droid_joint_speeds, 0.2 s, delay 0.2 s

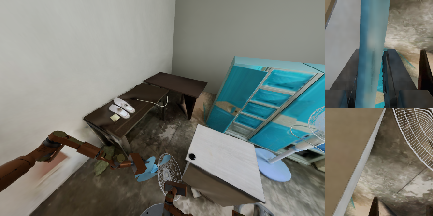R joints 122 -113 -125 -41 141 -69 83, 378 -134 479, 38 -34 -86, 23 94 -26, 66. L joints 20 62 21 -94 -158 -29 -109, 501 126 613, 32 -64 -70, 78 60 -19, 7. Base. Camera 207 -1 1459, 76 0 -65, 0 -100 0

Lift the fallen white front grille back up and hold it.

[0.00, 0.00, 0.00, 0.00, 0.00, 0.00, 0.00, 0.22, -0.45, 0.13, 0.42, -0.15, -0.06, -0.13, -0.42, 1.00, 0.000, 0.000, 0.00]
